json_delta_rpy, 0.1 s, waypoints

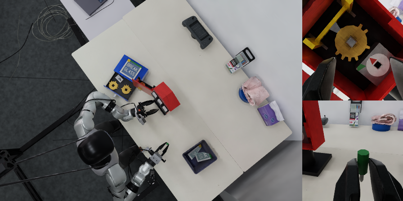R 274 -176 142, 98 21 -1, 21 -98 -2, 11. L 349 26 151, 92 -35 18, -10 -66 -75, 58. Camera 229 -99 1504, 9 12 -99, 80 -60 0

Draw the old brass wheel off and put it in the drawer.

{"right": {"position": {"x": 0.0, "y": -1.1, "z": 0.9}, "rotation": {"roll": -0.5, "pitch": -0.2, "yaw": -0.1}, "grip": 0.00}, "left": {"position": {"x": 8.8, "y": -2.2, "z": 10.5}, "rotation": {"roll": -1.9, "pitch": -1.7, "yaw": 2.2}, "grip": 0.73}}
